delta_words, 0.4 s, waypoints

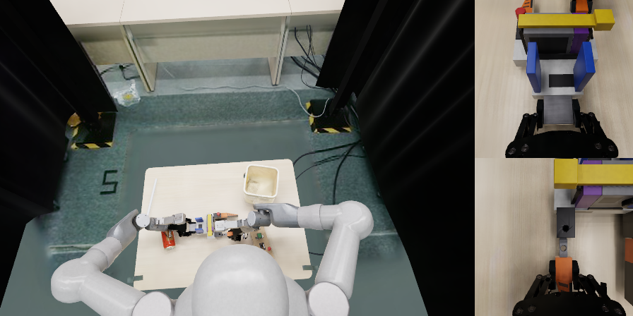R -50 1269 258, -49 87 -5, -9 1 100, 20. L -237 1273 289, 77 64 6, 8 -1 -100, 36. Camera 1299, -1 89 46, 100 2 0

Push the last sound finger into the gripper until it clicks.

R left 6 up 1 tipaway 0 close 20 L right 1 away 1 tipaway 0 close 36
